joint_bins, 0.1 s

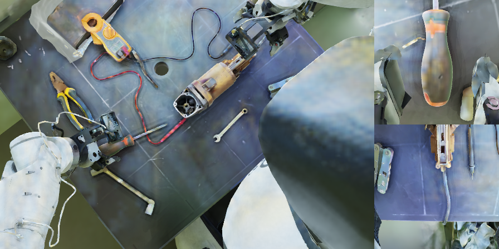R joints -33 -26 35 -112 -13 -47 83, 353 -234 187, 0 25 -97, 100 1 0, 112. L joints 6 -46 24 -73 67 -50 15, 394 202 62, -15 -51 -85, -96 27 1, 61. Camera 173 130 1147, 13 -11 -99, -64 -77 0

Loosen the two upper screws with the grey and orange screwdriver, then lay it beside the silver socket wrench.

128 128 128 128 128 128 128 237 130 125 129 132 130 129 130 116
